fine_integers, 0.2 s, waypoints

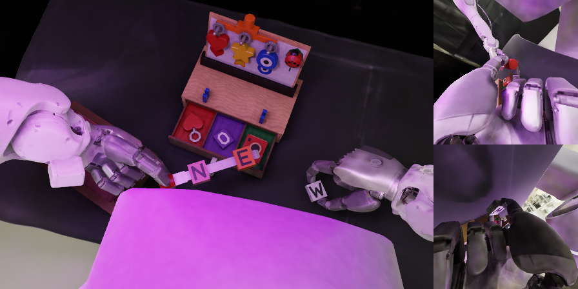R 334 -150 47, -25 43 -87, -86 -51 0, 31, tips -49 -75 199, -46 -116 198, -26 -77 97, -6 -78 92, 12 -86 82. L 269 129 171, -43 -90 -2, 5 0 -100, 18, tips -44 83 193, -43 113 194, -27 81 95, -5 83 90, 13 89 80. Camera 174 24 794, 27 6 -96, 21 -98 0
33427,-14963,4675,-24441,13833,6507,3111,-4898,-7544,19886,-4639,-11633,19816,-2621,-7703,9657,-627,-7845,9170,1219,-8562,8245,26905,12922,17090,-4933,-20074,19840,1793,-4445,8295,19288,-4345,11315,19401,-2702,8085,9453,-529,8286,9020,1262,8898,7961

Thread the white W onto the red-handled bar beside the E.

34560,-13112,6669,-24251,13962,6516,0,-4897,-7544,19886,-4638,-11631,19815,-2621,-7703,9657,-627,-7845,9170,1219,-8562,8245,26881,12906,17108,-4898,-20033,19868,0,-4446,8267,19304,-4323,11259,19383,-2709,8094,9440,-529,8286,9020,1262,8898,7961
